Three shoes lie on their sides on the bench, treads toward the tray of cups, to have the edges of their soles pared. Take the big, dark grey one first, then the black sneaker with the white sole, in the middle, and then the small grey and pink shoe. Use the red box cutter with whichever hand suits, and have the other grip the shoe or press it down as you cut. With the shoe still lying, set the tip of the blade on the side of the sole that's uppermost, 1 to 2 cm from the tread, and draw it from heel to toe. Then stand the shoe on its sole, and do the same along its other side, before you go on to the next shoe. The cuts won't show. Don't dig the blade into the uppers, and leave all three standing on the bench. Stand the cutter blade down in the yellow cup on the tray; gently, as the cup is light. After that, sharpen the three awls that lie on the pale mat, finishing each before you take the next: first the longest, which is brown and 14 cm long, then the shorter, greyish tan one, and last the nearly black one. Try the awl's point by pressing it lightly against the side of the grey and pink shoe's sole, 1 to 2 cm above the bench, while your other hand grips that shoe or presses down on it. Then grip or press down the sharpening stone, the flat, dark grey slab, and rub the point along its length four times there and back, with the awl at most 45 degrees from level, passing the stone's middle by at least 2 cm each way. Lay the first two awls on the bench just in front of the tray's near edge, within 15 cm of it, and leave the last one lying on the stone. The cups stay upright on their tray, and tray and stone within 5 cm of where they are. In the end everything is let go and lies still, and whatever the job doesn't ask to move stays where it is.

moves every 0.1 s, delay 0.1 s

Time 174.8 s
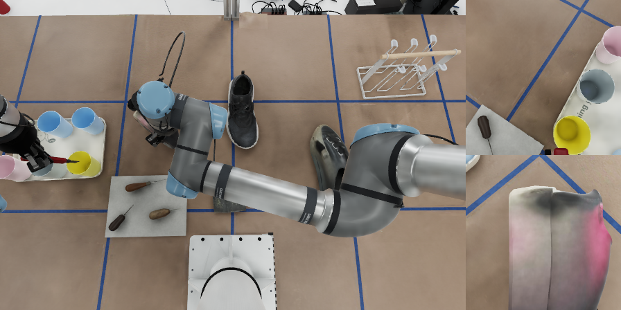C575 R454700325484598513563500578072 L389656289485598486446504584011

R506502509503467498490
R506502509506468497490
R506503509510470496490
R506503509514471495490
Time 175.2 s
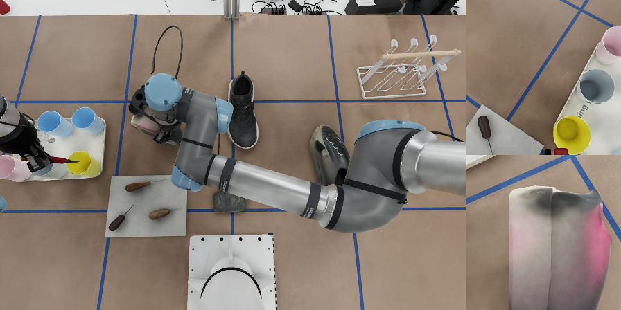C575 R455700327483598511543497590072 L389656289485598486446504584011

R505502510518473495490
R503501508520474496490
R503501507522476497490
R502501507524477497490
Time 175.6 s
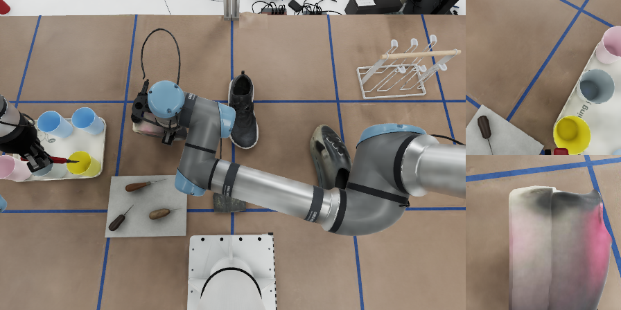C575 R457700330483596520520483596072 L389656289485598486446504584011

R502501506525478499490
R502501506526479499490
R502500506527480501490
R502500506527481502490
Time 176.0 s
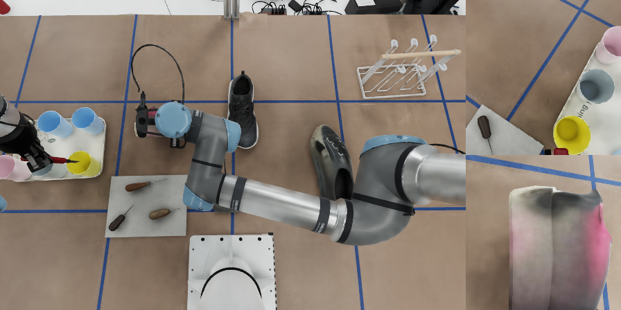C575 R458701333478590538500461592072 L389656289485598486446504584011

R502500506527481503490
R502500506527481504490
R502500506527482505490
R502500505525483506490
